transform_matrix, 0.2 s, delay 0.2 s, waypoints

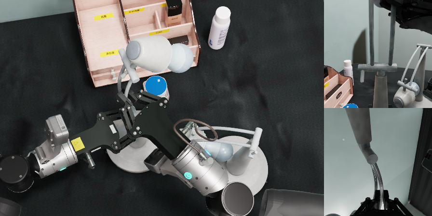R 455 83 341, 73 63 27, -67 73 12, 7. L 467 75 157, 36 -93 -13, -93 -36 -1, 30. Camera 181 49 1003, 34 -4 -94, -11 -99 0
right matrix: 0.126 -0.675 0.727 0.455 0.269 0.729 0.630 0.083 -0.955 0.116 0.273 0.341; gripper: 0.007
left matrix: 0.040 -0.933 0.356 0.467 -0.122 -0.359 -0.926 0.075 0.992 -0.006 -0.128 0.157; gripper: 0.030

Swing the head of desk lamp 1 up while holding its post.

right matrix: 0.148 -0.696 0.703 0.447 0.204 0.717 0.667 0.096 -0.968 0.045 0.248 0.341; gripper: 0.005
left matrix: 0.041 -0.929 0.368 0.466 -0.120 -0.370 -0.921 0.074 0.992 -0.007 -0.127 0.156; gripper: 0.018
